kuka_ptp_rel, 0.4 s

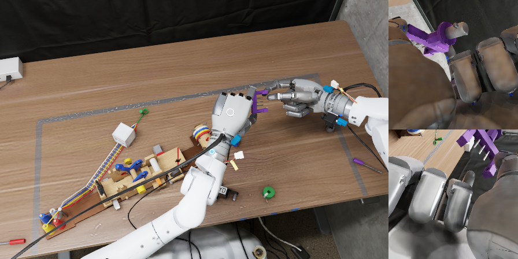R joints -51 -43 13 -105 34 -42 45, 545 -223 287, -8 99 -9, -70 1 71, 32, tips -63 -142 233, -60 -184 233, -30 -145 134, -9 -147 131, 10 -153 122. L joints 28 24 67 -115 71 35 -7, 538 -172 277, 59 -41 -69, 74 -7 67, 58, tips -68 135 226, -68 206 227, -30 153 127, -9 155 123, 10 161 115. Camera 47 80 1131, 46 -9 -88, -19 -98 0

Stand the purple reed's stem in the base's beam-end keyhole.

R: PTP_REL {A1 -0.37, A2 1.29, A3 -0.76, A4 -3.29, A5 0.47, A6 -2.35, A7 -2.76}
R: GRIP(25.9)
R: SET_thumb({thumb_x 1.6, thumb_y -3.1, thumb_z -0.9})
R: SET_index({index_x 1.5, index_y 3.7, index_z -0.9})
L: GRIP(13.8)
